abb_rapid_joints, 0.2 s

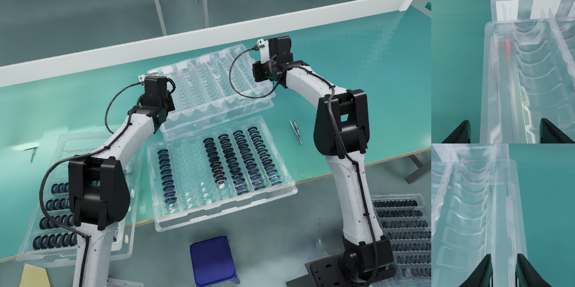R joints 0 146 128 -15 -4 -3, 691 -293 113, 83 8 -55, 9 -100 0, 20. L joints -23 148 127 -14 -23 -15, 652 102 100, 85 7 -53, 8 -100 0, 51. Camera 2 7 699, 56 -9 -82, -23 -97 -6
T_ROB_R: MoveAbsJ [0.4,146.2,127.9,-15.5,-4.1,-3.0], vmax, fine, tool0;
T_ROB_R: g_MoveTo 19.8;
T_ROB_L: MoveAbsJ [-23.2,147.6,127.1,-14.4,-23.2,-15.4], vmax, fine, tool0;
T_ROB_L: g_MoveTo 50.6;

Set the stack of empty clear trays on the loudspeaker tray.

T_ROB_R: MoveAbsJ [0.4,146.2,127.7,-15.3,-4.1,-2.9], vmax, fine, tool0;
T_ROB_R: g_MoveTo 0.0;
T_ROB_L: MoveAbsJ [-23.2,147.7,127.1,-14.9,-23.3,-15.3], vmax, fine, tool0;
T_ROB_L: g_MoveTo 46.3;
